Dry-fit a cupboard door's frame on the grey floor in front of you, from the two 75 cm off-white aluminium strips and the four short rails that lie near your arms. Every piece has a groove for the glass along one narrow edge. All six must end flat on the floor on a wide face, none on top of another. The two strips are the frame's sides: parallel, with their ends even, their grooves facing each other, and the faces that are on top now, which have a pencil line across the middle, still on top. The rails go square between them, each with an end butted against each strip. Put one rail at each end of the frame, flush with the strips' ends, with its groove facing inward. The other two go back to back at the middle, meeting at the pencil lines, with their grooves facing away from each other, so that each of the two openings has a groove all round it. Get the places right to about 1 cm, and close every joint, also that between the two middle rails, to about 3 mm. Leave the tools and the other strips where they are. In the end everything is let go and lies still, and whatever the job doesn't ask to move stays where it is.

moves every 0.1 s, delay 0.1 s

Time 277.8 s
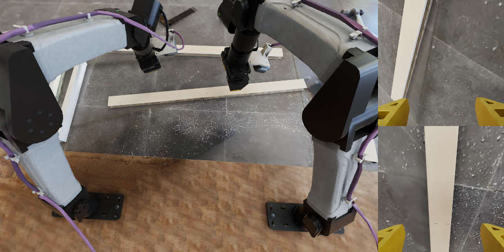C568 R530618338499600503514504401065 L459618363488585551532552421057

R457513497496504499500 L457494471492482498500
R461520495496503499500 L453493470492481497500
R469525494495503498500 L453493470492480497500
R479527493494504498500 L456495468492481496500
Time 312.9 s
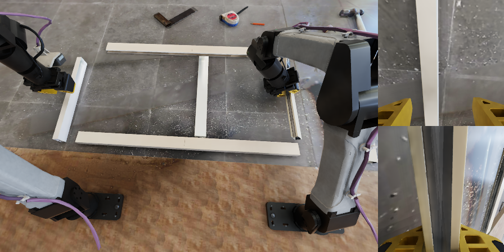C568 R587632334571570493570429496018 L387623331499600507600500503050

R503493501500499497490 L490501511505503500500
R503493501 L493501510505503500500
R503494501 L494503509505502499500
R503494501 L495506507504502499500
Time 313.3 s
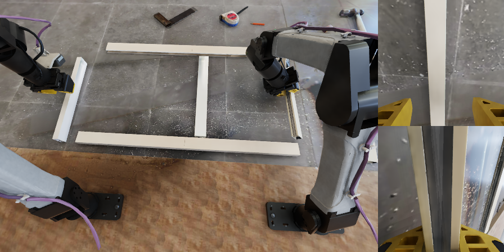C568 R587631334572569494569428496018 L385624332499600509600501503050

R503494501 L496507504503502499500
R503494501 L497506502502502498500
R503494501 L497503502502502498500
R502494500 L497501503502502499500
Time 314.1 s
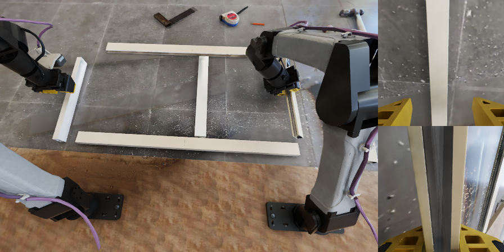C568 R588630334573568495568427496018 L385626333498599511600501502050

R501496499 L497500501
R501496499 L497500501
R501497499 L497500501
R500497500 L498500501
R500497500
R500497500
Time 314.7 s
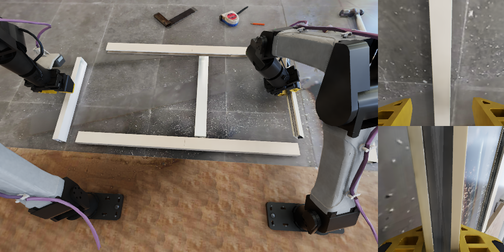C568 R588630334573568494568427496018 L384626333499599512600501501050

hold
hold
R500503500 L500510501
R500508500 L500518501
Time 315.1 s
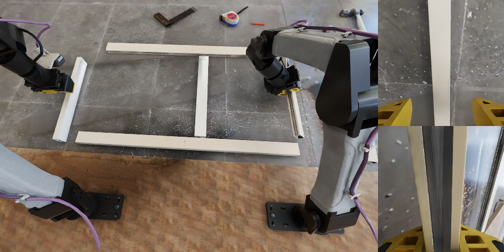C568 R588630334573568494568427496018 L384626334499599512600501501050

R500512500500501500490 L500528500
R500516500 L499532501
R500520501 L498527503
R500522501 L497520506
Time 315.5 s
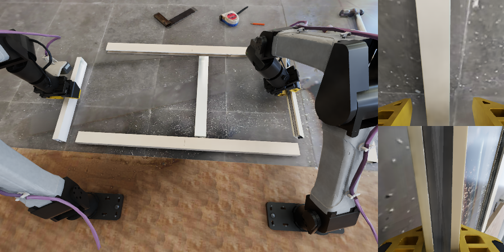C568 R588631334573568494568426497018 L385635332501600510600499501050

R500522502 L497509507503500501500
R500522502 L497503506
R500522501 L498500504502500500460
R500523499 L499500502501499500460
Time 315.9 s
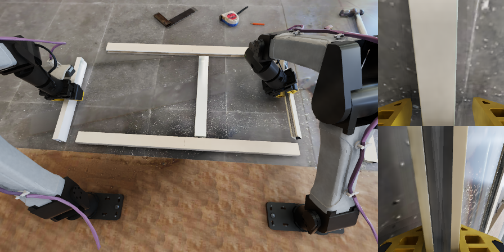C568 R588634334573568494568426497018 L384639333500599512600500500041

R501521498 L499500500500499500470
R501518498 L499500500500500500483
R501515498501501500514 L499494500500499500483
R501514498501501500513 L499487500500499500483
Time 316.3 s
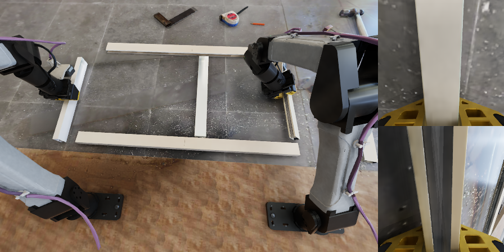C568 R587636335573568494568427497019 L384639334500599512600500500018

R501514498501501500511 L499474500
R500514498 L499461501
R495514498 L499447502
R489513498 L499436504
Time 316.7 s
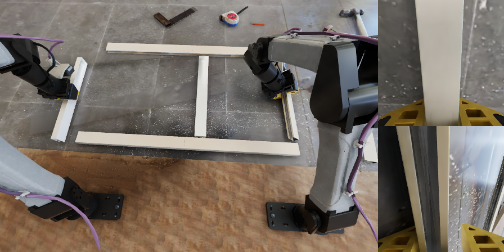C568 R588636335574567494567426497030 L384636333501599510600499501018

R488513498 L499438502503500501490
R483512499500501501505 L508446503503500494490
R480509499499501501505 L516456503502501487490
R477508499499502501506 L523469506501501480490
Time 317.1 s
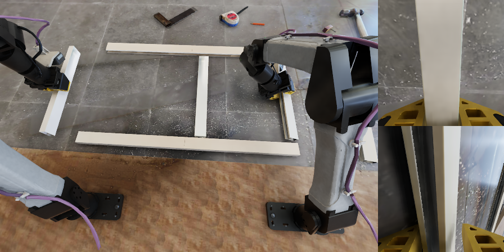C568 R584636336574567496567426495034 L385623336505599512600495500018

R476509496 L527480507500502476490
R479504494498502504500 L531492507498503473490
R482500492497502507500 L534497505497503472490
R485487492497503514505 L535494506498503471490
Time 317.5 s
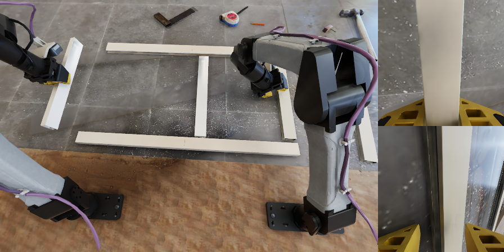C568 R578635337575566497566425495037 L390621339524596513597476499018

R484474494499503520505 L535489508500502471490
R485461494500502526506 L533487510500502471490
R487449495502502529500 L533487509500502471490
R490458497502501525500 L526487506499502477490
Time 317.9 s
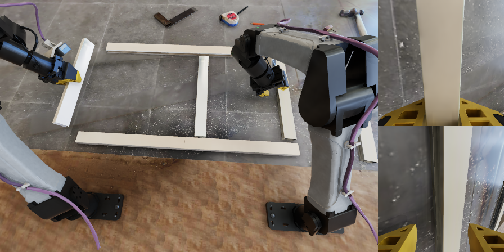C568 R574627336564577497577436495044 L399623343550586511587450497018

R506472490501501523500 L525487503499501479490
R519487481499501521500 L524486503499501479490
R524493478499500520500 L524486504499501480490
R527496483504500519507 L521494503499501483490
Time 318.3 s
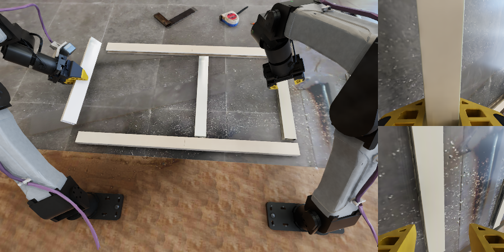C568 R579619332553585495585447494044 L403624345562578510578438496018

R526499489507499518507 L518500501498501485490
R527503489508498518500 L517504501498501487490
R515504498508498515500 L514501500498501489490
R516504499509498514500 L512498501499500492490
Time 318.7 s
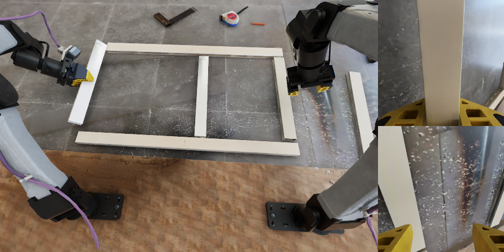C568 R592617324543590492589456491050 L406628345570571508571430496018

R518503499510497514500 L510496501500500494490
R525503492510498515500 L509497501500500495490
R520500498510498513500 L509498501500500495490
R520500500511498513507 L509498500499500495490
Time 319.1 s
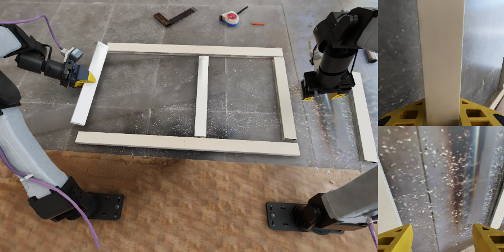C568 R602618319536593493592463488050 L407630346571570508570429496018

R520502499511496513507 L509497499499500495490
R525503494511497514500 L509496498499500495490
R519501498510497512500 L509495498499500495490
R519499501512497511500 L509495498499500495490
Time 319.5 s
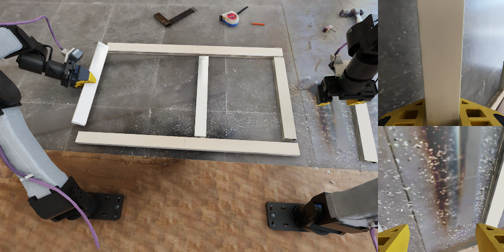C568 R614618313528596495594471484057 L407631346572569508570429496018

R520500500512496512500 L509494499499500496490
R526501496513496513500 L509494499499500496490
R521499499512497511500 L509494498499500496490
R520499500513496510508 L509494498498500496490
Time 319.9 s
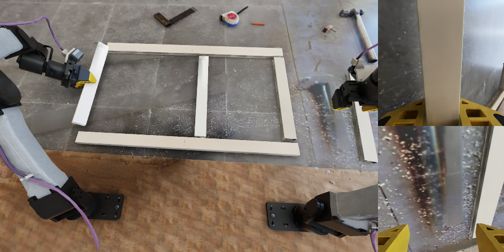C568 R622618309522597496596478483057 L407631346572569509570429495018

R521499501514495511508 L509493498498500495490
R528498499514496512500 L508492499499500496490
R522497502513497509500 L508492499499500496490
R523497505514496508500 L508492499499500496490
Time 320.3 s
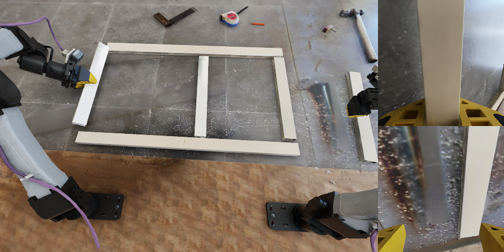C568 R631619302514599498597485480064 L407631346572569509570429495018

R524499508515495508500 L509493499499500496490
R527501507515496509500 L509492499499500496490
R525503507513497508500 L507493498499500496490
R516510510511496507500 L506493498498500496490
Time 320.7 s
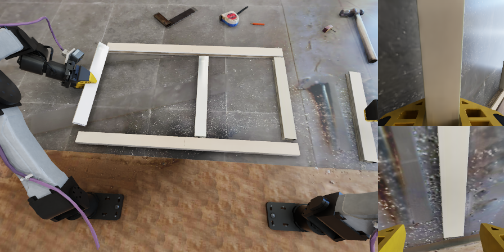C568 R641618298510599503597491478064 L407631346572569509569428495018

R509514513511495507500 L507493498498500496490
R508515513511496506500 L507493498498500496490
R510514513511497505500 L507493498498500496490
R510512513512498504500 L507493498498500496490
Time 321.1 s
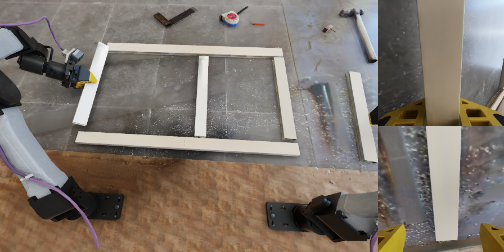C568 R643621296505600503598496479064 L407631346572569509569428495018

R507513516511497503500 L507493498498500497490
R505513517511498503500 L506494498498500497490
R502515517511498503500 L505494498498500497490
R501517516510498503500 L505494498498500497490
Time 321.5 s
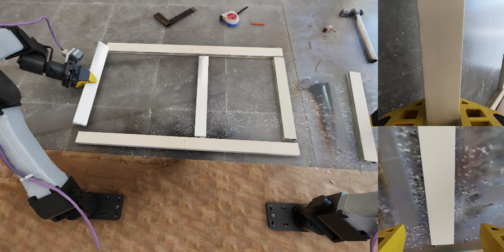C568 R645622297505600505598496480064 L407631346572568509569428495018

R500516514510498503500 L505494498498500497490
R499514513509498504500 L505495498498500497490
R499512512509498504500 L504495498498500497490
R499511512509498504500 L504495498
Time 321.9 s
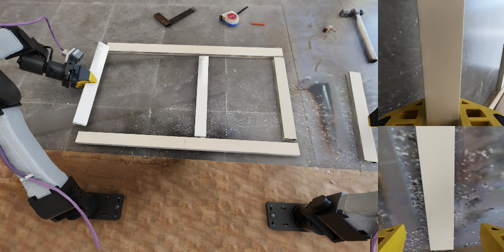C568 R645624297505600505598496480064 L408630346573567509568427496018

R499510512509498503500 L503496499
R499510512509498504500 L502496500
R499510512509498504500 L502496500
R498510512509498504500 L502496500
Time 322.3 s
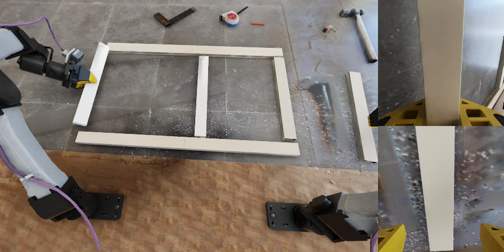C568 R645624297505600506598496480064 L408630346574567508567426497018

R498510512509498504500 L502496500
R498510512509498504500 L502496500
R498510512509498504500 L502496500
R498510512509499504500 L502496500
R498510512508499504500 L502496500
R499509511508499503500 L502496501
R499507511507499503500 L501497501
R499506510507499503500 L501498501
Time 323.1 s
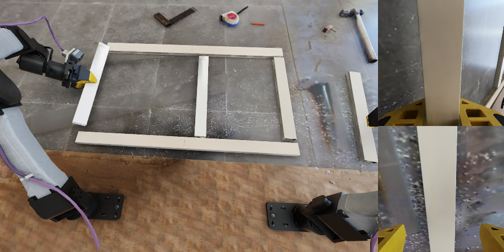C568 R645625298504600507598497480064 L408629346574567508567426497018

R499506510507499503500
R499506510507499503500
R499506510507499503500
R499506510507499503500
R499506510507499503500
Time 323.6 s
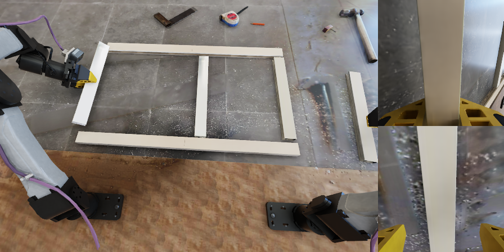C568 R645625298504600507598498480064 L408629346574566508567426497018

R499505509506499502500
R499504507505499502500
R499501505503499501500
R499500503
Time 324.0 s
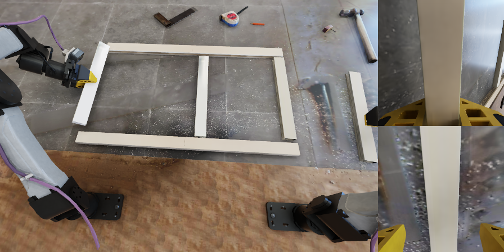C568 R645626300502599512598500481064 L408629346574566508567426497018

R499501502
hold
R499510501 L501504499
R500519501 L502509497
R500529501 L502513497
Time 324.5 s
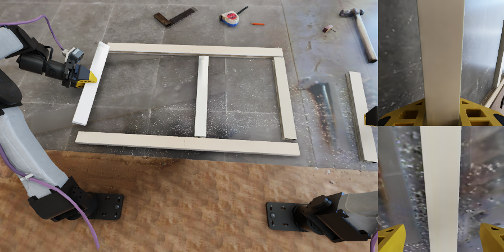C568 R645627300502599512598500481064 L409629346574566508567426497018

R502534502 L503517496
R503529504 L502518497
R504523505503500498500 L501519499
R505516506503500498500 L500519500
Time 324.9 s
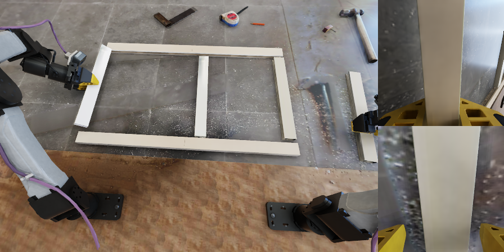C568 R644638299500599510598502481064 L409632345575566507566425497018

R504513506503500498500 L500520500
R503508505 L500519499
R502507504 L500519499
R500507502501500500460 L500515499
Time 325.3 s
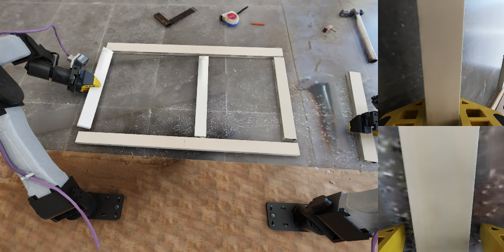C568 R645641300502599512598500481064 L409635345575566507566425497018

R499507501501500501460 L500512499
R498507500500500501475 L500509499
R499507499499500501481 L500508499
R499507499499500501481 L501508498
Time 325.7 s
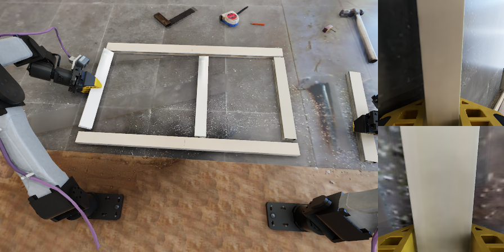C568 R645640300502599514598500481040 L409637345575566508566425497018

R499507499499500501481 L501507498
R499507499 L501507498501499501514
R499507499 L500507498501499501513
R499507499 L500506499501499501511
R499507499 L498508499
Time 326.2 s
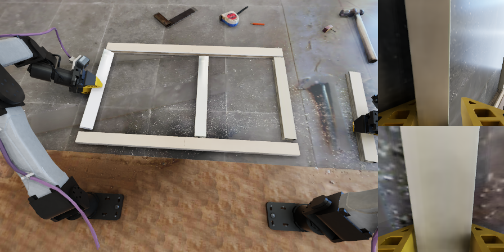C568 R645640300502599514598500481040 L410637345576565508565424497029

R499507499 L498508499
R499507499 L498508499
R499500499 L498508499
R499493499 L498508499500500503500
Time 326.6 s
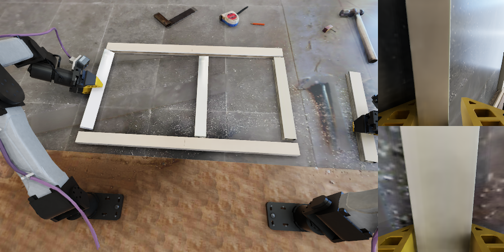C568 R645640300502599514598500481040 L410637345576564509565424497029

R499478499 L491508499500501504500
R500463500 L484508499500501504500
R500462500 L484507500500501504500
R498452502 L481507499500501504505
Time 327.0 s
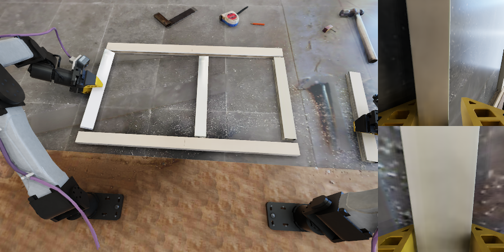C568 R645639300500599512598502481040 L410637345576564509564424497030

R495443502 L477507497499500504505
R495440503503500497490 L476507496499500504500
R482447507504500496490 L475508495498501504500
R468459508503500496490 L477508494498501504500
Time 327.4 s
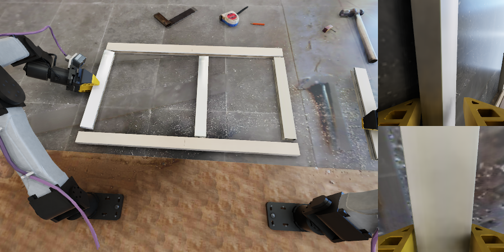C568 R644631300499599511598503481040 L406636347576564510565424495034

R455470508502499498490 L478507494497501504500
R448478507 L480503493497501505505
R450482505 L481499493497501507505
R453482506501502498490 L483496492497502509500
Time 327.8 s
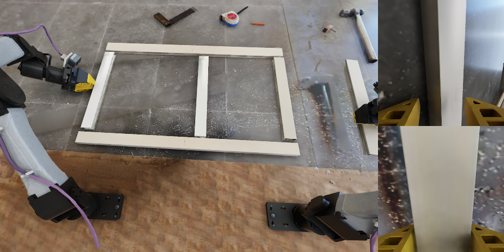C568 R632626302499599512599503485040 L402636347575565511565425495037

R468482505502503497490 L485496492497501508500
R469481506503503496490 L485486494498501511500
R467482506503504495490 L484476495499500515500
R459483508503503495490 L482465496500500518500
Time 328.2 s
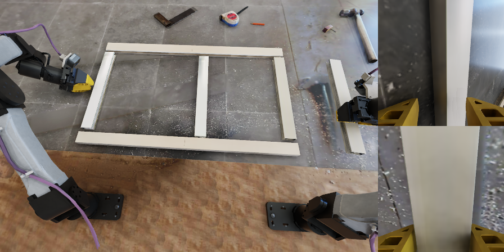C568 R618626303497599510599504486040 L400636346572569508569428495038

R469482509504502495490 L484464497500499517500
R472483508505503495490 L484461496501499518507
R470484507505504495490 L484462494500498519507
R463484508504504495490 L485461492499498521500
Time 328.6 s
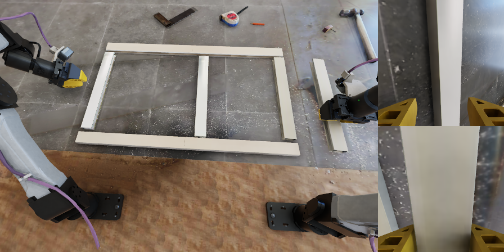C568 R607626305496600509599505487040 L397629346564576510577436494043

R471483510505503495490 L488467492499498518500
R472484510506504495490 L488471485500497518506
R471485508505505495490 L486475478500496519506
R465485510505504495490 L483476474502495521500
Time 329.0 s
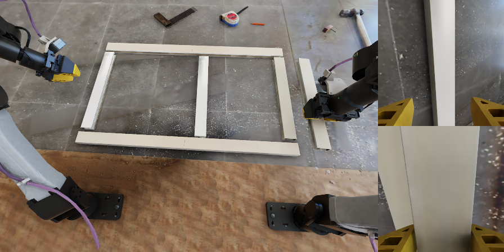C568 R595626306496600508599505488040 L396620344554584510584447493049

R471484510506503495490 L482479485504496519500
R472484510506504495490 L479480486507496520508
R471484510507504495490 L478484483507495521508
R464484511507504495490 L478484475507495522500
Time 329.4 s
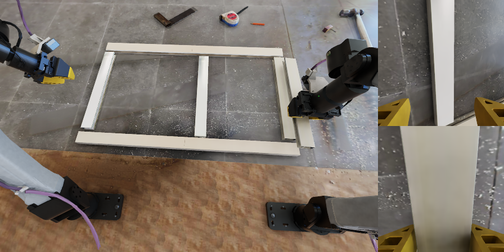C568 R582626308497600507599503489040 L395615335542590512591459493058

R471485511507503496490 L478483484508495520500
R473485512507504496490 L474481486509494521507
R471485514507505496490 L472483483509494522507
R463485517507504496490 L472483476509494523500
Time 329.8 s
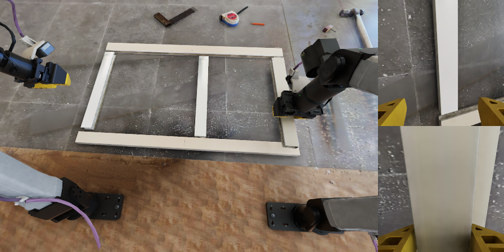C568 R572626308498600507599503490040 L394611329532593517595469491062

R470485517507503497490 L474483483508494520500
R471485518507504497490 L474482487509495519505
R469486518507504497490 L474485488508495518505
R461486519507504497490 L475486483507495519500
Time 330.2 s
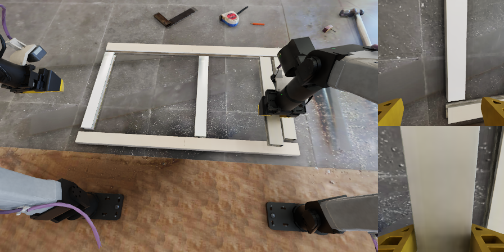C568 R561626310498600507600503491040 L392608323520595522598481493067

R468486516506503497490 L477485487507496517500
R469486516506504497490 L478484493507497516500
R468486517506504497490 L479485496506497514500
R460486517506503497490 L479486496505497513500
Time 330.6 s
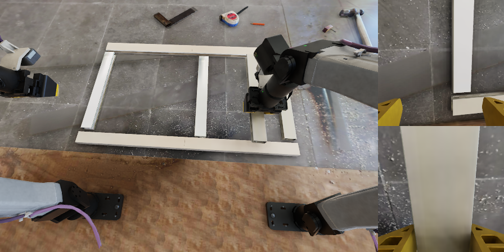C568 R548626314498600509600503491040 L390605318512596525599489493069

R468486512505502497490 L481487496504497512500
R470487510505503497490 L482489497504497511500
R470487509504504497490 L483491498503497510500
R462487511504503496490 L484492498503497509500
